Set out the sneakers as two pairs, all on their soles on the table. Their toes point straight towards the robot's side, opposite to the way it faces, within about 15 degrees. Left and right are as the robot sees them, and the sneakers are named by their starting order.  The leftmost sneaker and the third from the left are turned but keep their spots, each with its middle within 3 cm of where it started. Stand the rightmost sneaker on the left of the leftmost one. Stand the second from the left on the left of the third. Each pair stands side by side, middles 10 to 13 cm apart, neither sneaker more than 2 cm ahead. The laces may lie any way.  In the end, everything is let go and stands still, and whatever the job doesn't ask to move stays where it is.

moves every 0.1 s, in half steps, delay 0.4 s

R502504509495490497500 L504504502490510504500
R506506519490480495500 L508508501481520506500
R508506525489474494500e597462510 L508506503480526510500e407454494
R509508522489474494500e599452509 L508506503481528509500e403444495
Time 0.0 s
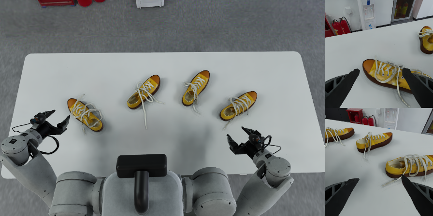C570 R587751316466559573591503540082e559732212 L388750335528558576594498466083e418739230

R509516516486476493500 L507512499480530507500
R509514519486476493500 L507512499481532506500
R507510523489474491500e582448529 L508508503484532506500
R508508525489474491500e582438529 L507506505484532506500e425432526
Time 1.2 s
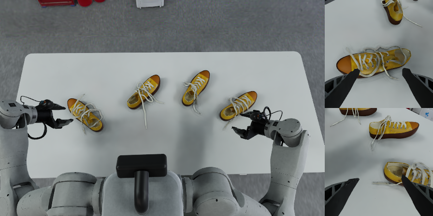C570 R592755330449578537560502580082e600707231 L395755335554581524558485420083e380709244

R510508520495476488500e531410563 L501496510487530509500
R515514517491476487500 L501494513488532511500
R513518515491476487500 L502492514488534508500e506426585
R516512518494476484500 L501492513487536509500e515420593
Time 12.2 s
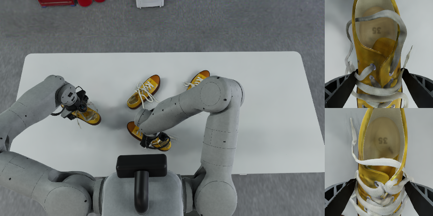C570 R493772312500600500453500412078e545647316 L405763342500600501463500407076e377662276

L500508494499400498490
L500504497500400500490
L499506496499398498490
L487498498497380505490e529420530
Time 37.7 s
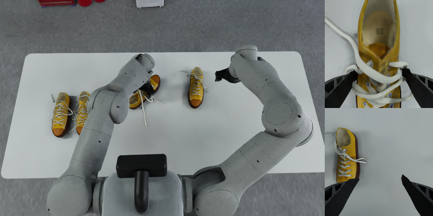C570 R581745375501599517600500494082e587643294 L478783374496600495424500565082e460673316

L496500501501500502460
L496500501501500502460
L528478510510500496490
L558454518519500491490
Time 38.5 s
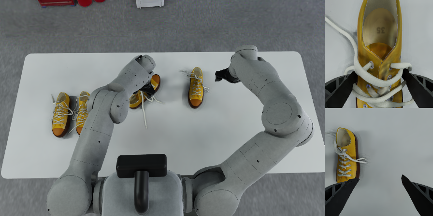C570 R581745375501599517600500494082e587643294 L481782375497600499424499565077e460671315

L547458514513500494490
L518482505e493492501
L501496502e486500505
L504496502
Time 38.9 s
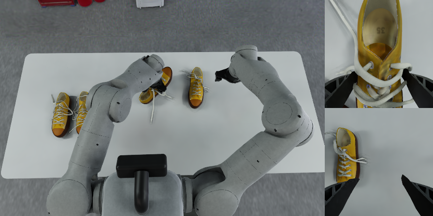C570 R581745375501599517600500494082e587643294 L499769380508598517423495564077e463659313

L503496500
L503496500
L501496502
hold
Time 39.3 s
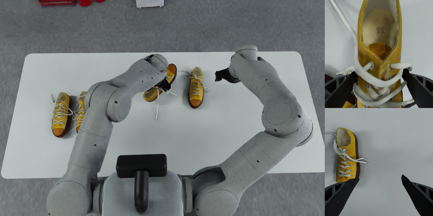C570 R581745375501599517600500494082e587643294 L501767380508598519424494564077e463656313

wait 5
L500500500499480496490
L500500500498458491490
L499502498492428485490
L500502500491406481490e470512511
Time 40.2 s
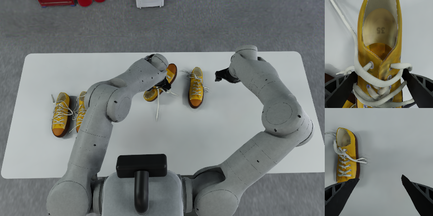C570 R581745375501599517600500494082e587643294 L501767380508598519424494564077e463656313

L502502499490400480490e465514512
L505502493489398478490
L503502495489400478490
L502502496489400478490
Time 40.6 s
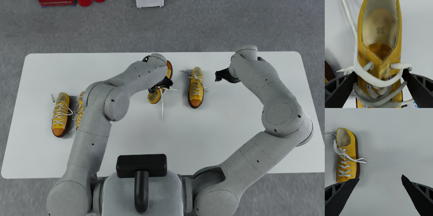C570 R581745375501599517600500494082e587643294 L500767381507598520402503520077e460657314

L499504496490400480490
L503504495490400480490
L505504493490400480490
L503504495490400477490
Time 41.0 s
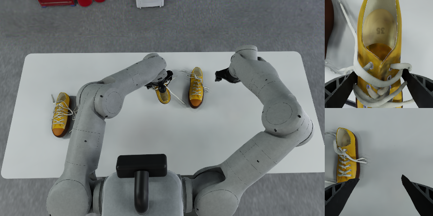C570 R581745375501599517600500494082e587643294 L501766381508598520417517447077e455659315

L505504496491402478490
L502504496490402480490
L506504495490400477490e458550507
L505504496490398477490
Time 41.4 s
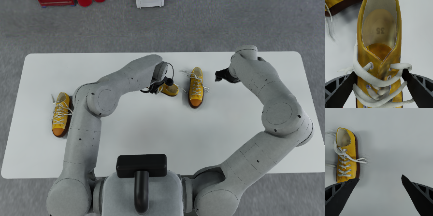C570 R581745375501599517600500494082e587643294 L500766381507598520469521407077e451662317

L505506493490400477490
L505508490489396475490
L499508490486384475490
L494508487483370475490
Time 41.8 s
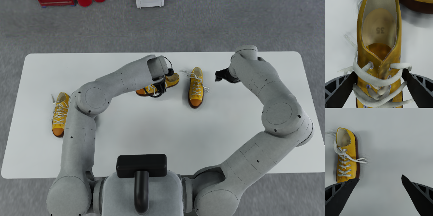C570 R581745375501599517600500494082e587643294 L500766382507598521550514415077e443670318

L490508482481384479490e500508500
L486510478481406485490e499508498
L501508489493454495490
L523508499503488500490
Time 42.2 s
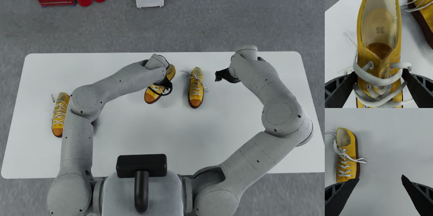C570 R581745375501599517600500494082e587643294 L502766383510597523587502450077e439677318

L534508502508500503490
L528506502507500505490
L525508502505500503490e524520497
L528508505505500503490e524522497
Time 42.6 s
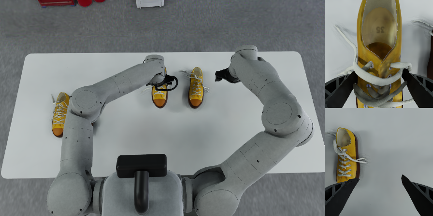C570 R581745375501599517600500494082e587643294 L502767381508598521600492499077e439679318

L533510501507500502490
L530508500507500502490
L527508500505500503490
L528510505508500503490
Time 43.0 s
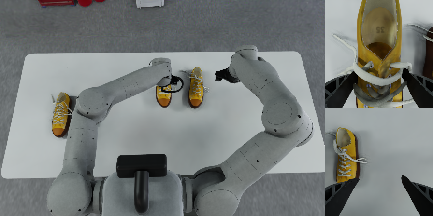C570 R581745375501599517600500494082e587643294 L507768383506596526600494499077e445681317

L531510502508500503490
L527510500505500503490
L527510503505500503490
L528512505508500503490
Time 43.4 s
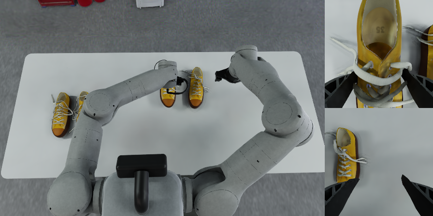C570 R581745375501599517600500494082e587643294 L513769384504595532600496499077e450684317

L531514502508500503490
L528512499505500503490
L520518498504500502490
L513526499504500502490
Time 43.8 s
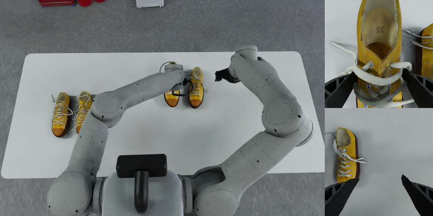C570 R581745375501599517600500494082e587643294 L518770385502593536600498500077e457685315

L507532499
L507526499504500502490
L505524496
L502528496
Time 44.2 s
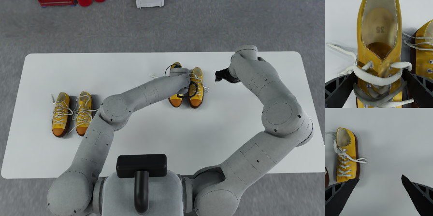C570 R581745375501599517600500494082e587643294 L522773386501592539600499500077e462687314

L503532495
L503534495
L505522493497500500514
L503512492497500500506
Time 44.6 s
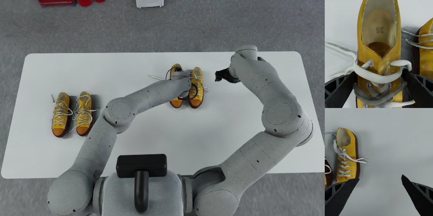C570 R581745375501599517600500494082e587643294 L522778386500591542600500500077e465690312

L505506493498502501505
L503504495
L503504495e497510497
L502504496e496510498
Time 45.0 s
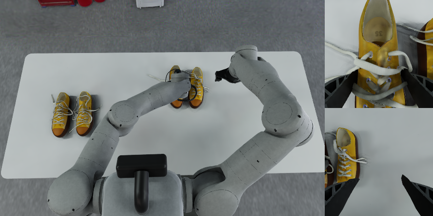C570 R581745375501599517600500494082e587643294 L522781386500591541600500500081e467693310

L500470494
L500430497
L498404504
L494400502
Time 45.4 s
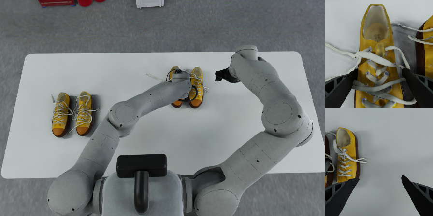C570 R581745375501599517600500494082e587643294 L523781386500591541600501499082e467692310

L473410476
L455418452
L443424441
L444420443
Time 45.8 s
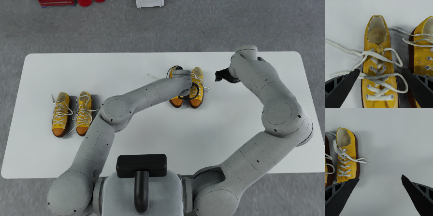C570 R581745375501599517600500494082e587643294 L523768383499592539600501500082e458686314

L468446470
L492474499
L502490509
L502490509
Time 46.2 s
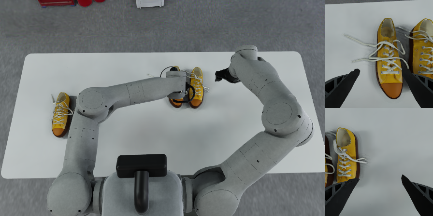C570 R581745375501599517600500494082e587643294 L513754370499592539600501500082e444678318

L502490509
L504490507
L501494504
L500498503
hold
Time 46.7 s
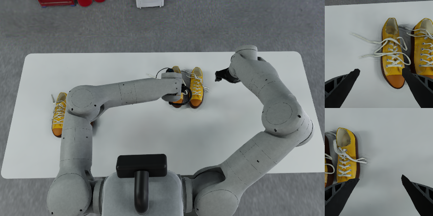C570 R581745375501599517600500494082e587643294 L511751370500592540600500499082e438676318

hold
hold
hold
hold
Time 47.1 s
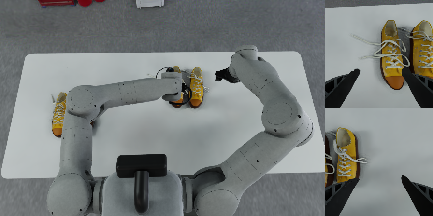C570 R581745375501599517600500494082e587643294 L511751370500591540600500499082e438676318

hold
hold
hold
hold
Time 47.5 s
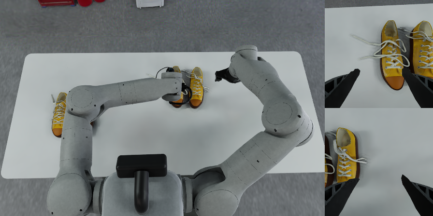C570 R581745375501599517600500494082e587643294 L511751370500591541600500500082e438676318

hold
hold
hold
hold
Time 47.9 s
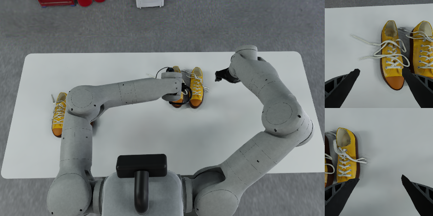C570 R581745375501599517600500494082e587643294 L511751370500591541600500500082e438676318

done
